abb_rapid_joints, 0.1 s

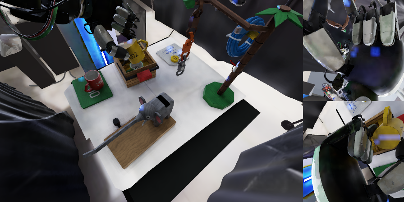R joints -15 -55 49 -117 46 -37, 365 -25 145, 63 19 -75, 49 -85 20, 50, tips 13 108 79, 15 33 84, 15 73 13, 34 72 4, 50 73 -9. L joints 31 -35 61 27 -50 59, 494 231 255, 30 -49 -82, 49 -66 57, 33, tips 35 -105 68, 35 -44 70, 19 -73 9, 32 -72 -5, 47 -70 -19. Camera 668 -182 402, -41 33 -85, 60 80 2
T_ROB_R: MoveAbsJ [-15.3,-55.4,48.5,-116.9,45.7,-37.2], vmax, fine, tool0;
T_ROB_R: g_MoveTo 49.8;
T_ROB_R: Set_thumb [12.6,108.3,79.0];
T_ROB_R: Set_index [15.1,32.5,83.9];
T_ROB_R: Set_middle [14.9,73.2,12.6];
T_ROB_R: Set_ring [34.2,71.8,3.7];
T_ROB_R: Set_little [50.2,73.3,-8.9];
T_ROB_L: MoveAbsJ [30.8,-35.0,61.0,27.2,-49.8,59.4], vmax, fine, tool0;
T_ROB_L: g_MoveTo 33.3;
T_ROB_L: Set_thumb [35.3,-104.7,67.6];
T_ROB_L: Set_index [34.5,-44.2,69.9];
T_ROB_L: Set_middle [18.7,-72.6,9.3];
T_ROB_L: Set_ring [31.6,-71.6,-4.7];
T_ROB_L: Set_little [46.7,-70.3,-18.6];

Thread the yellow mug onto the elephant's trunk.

T_ROB_R: MoveAbsJ [-19.3,-49.7,47.7,-110.3,44.3,-46.7], vmax, fine, tool0;
T_ROB_R: g_MoveTo 3.5;
T_ROB_R: Set_thumb [12.6,108.5,79.0];
T_ROB_R: Set_little [50.2,73.3,-9.0];
T_ROB_L: g_MoveTo 36.8;
T_ROB_L: Set_thumb [35.3,-104.6,67.6];
T_ROB_L: Set_index [34.5,-44.4,69.9];
